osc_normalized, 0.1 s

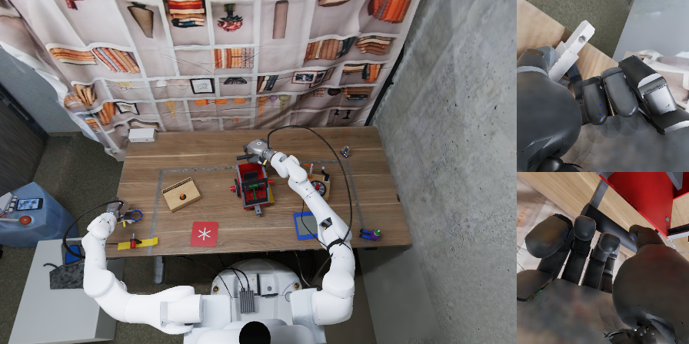R 726 25 185, 19 30 -93, -96 -16 -24, 17, tips -45 -145 237, -44 -172 236, -11 -127 173, 11 -126 167, 23 -134 140. L 512 673 20, 6 65 -75, 99 -10 0, 16, tips -68 151 218, -68 177 220, -32 149 128, -13 151 125, 2 166 111. Camera -94 9 1419, 51 -2 -86, -4 -100 0

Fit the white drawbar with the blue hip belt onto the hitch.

[0.000, 0.000, 0.000, 0.000, 0.000, 0.000, 1.00, 0.000, 0.000, 0.000, 0.000, 0.000, 0.000, 0.000, 0.000, 0.000, 0.000, 0.000, 0.000, 0.000, 0.000, 0.000, 0.001, -0.044, 0.133, -0.028, 0.019, -0.024, 1.00, 0.000, 0.000, 0.000, 0.000, 0.000, 0.000, 0.000, 0.000, 0.000, 0.000, 0.000, 0.000, 0.000, 0.000, 0.000]
